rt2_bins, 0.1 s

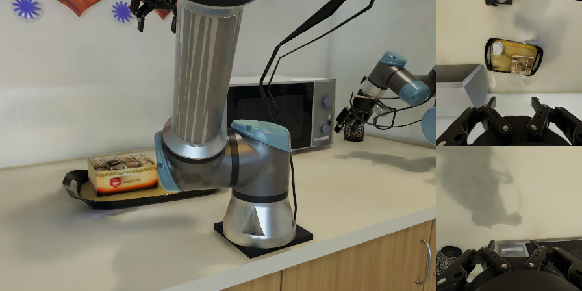R 387 -252 94, 51 10 -85, -8 99 7, 87. L 377 470 431, 49 2 -87, -4 100 0, 87. Camera -603 833 372, 85 -47 -23, -49 -87 0

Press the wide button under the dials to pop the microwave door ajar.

0 132 128 127 127 125 127 1 128 128 128 128 128 128 1
